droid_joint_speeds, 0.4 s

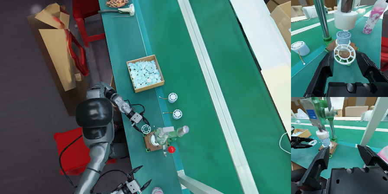R joints 80 -73 -23 -21 76 -46 33, 169 -271 181, 88 41 -25, 41 -91 -6, 72. L joints -12 37 -39 -44 -29 38 6, 218 -42 96, 56 -77 -31, -81 -59 1, 50. Camera 188 -177 1196, 6 28 -96, 98 -20 0

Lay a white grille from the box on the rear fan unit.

[0.00, 0.00, 0.00, 0.00, 0.00, 0.00, 0.00, 0.09, -0.01, 0.00, 0.00, 0.01, 0.00, 0.00, -0.01, 0.50]
